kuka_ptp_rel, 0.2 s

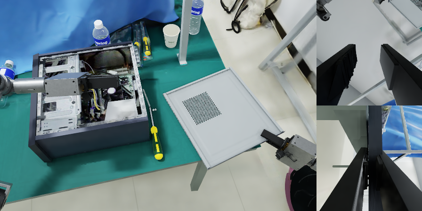R joints 96 -88 -39 -29 103 92 135, 389 -397 5, 65 76 0, 0 0 100, 8. L joints 49 81 -90 -76 -106 68 -158, 452 116 311, -1 -100 0, 71 -1 -70, 35. Camera -12 31 916, 53 -4 -85, -9 -100 0

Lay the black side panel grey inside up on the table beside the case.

R: PTP_REL {A1 -0.03, A2 0.19, A3 -0.13, A4 -0.12, A5 -0.39, A6 -0.01, A7 1.06}
R: GRIP(34.7)
L: PTP_REL {A1 0.01, A2 -0.08, A3 0.12, A4 0.01, A5 -0.17, A6 -0.11, A7 0.04}
L: GRIP(34.8)
